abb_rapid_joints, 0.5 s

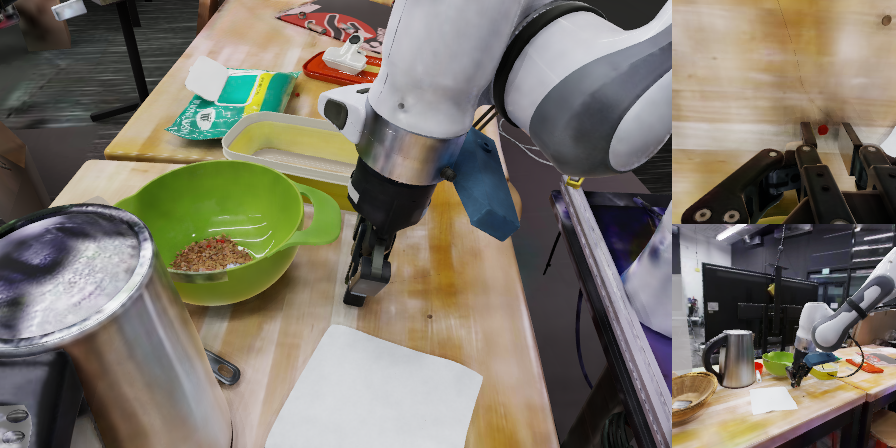R joints 17 -10 4 -148 -6 150 26, 460 167 14, 22 1 -98, 0 100 1, 24. Camera 456 563 439, 5 -76 -65, -100 -6 0
MoveAbsJ [16.9,-9.6,4.2,-147.7,-5.6,150.5,25.7], vmax, fine, tool0;
g_MoveTo 23.7;

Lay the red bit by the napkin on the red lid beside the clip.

MoveAbsJ [16.6,-9.7,4.4,-147.9,-5.3,149.9,25.9], vmax, fine, tool0;
g_MoveTo 0.0;
